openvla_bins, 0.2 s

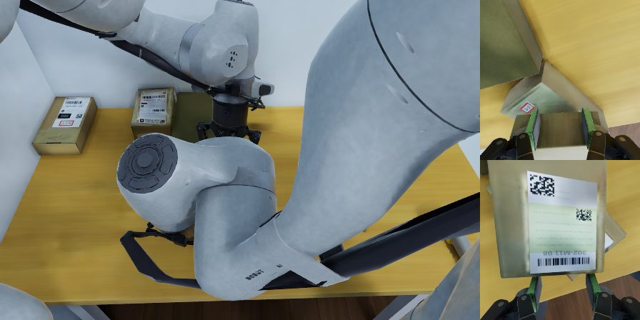R -73 146 662, 7 41 91, 97 20 -17, 58. L -31 10 780, -8 84 55, 97 19 -15, 55. Camera 716, 1 -65 -76

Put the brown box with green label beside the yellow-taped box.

120 121 131 127 126 126 168 117 123 128 127 127 127 161
